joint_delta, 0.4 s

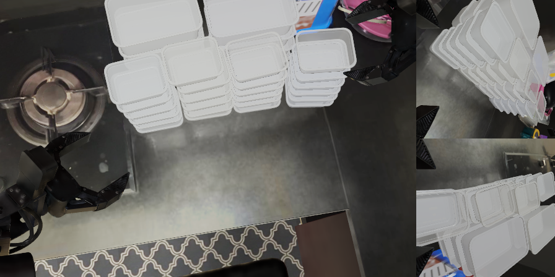R joints -31 -48 10 -83 0 21 87, 516 -325 254, 21 64 -74, 96 -29 2, 103. L joints 8 23 1 -133 -7 50 -60, 412 130 200, 46 -68 -57, -82 -57 2, 103. Camera 200 -12 1023, 24 -5 -97, -18 -98 0

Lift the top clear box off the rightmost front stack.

R377511616651492382542500 L474527480534511462467500
